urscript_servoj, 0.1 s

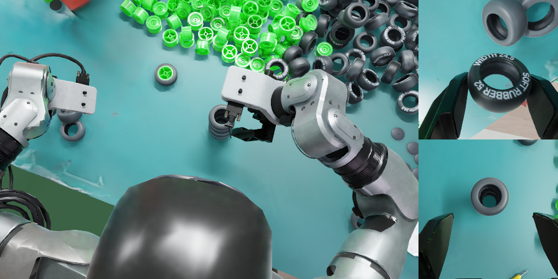R joints -72 -39 37 -19 10 73 73, 273 -19 156, 4 53 -85, 99 -10 -2, 71. L joints -37 84 -37 -7 22 34 -77, 242 347 84, 6 33 -94, -99 -12 -10, 49. Camera 96 2 722, 21 4 -98, 19 -98 0
servoj([-1.2546, -0.6822, 0.6380, -0.3266, 0.1719, 1.2824, 1.2679]) # right
rq_move(33) # right
servoj([-0.6498, 1.4664, -0.6443, -0.1291, 0.3817, 0.5947, -1.3443]) # left
rq_move(104) # left

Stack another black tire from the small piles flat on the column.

servoj([-1.1216, -0.7831, 0.5430, -0.4670, 0.1900, 1.3082, 1.2623]) # right
rq_move(30) # right
servoj([-0.5995, 1.5100, -0.5157, -0.2116, 0.1880, 0.5853, -1.3372]) # left
rq_move(136) # left
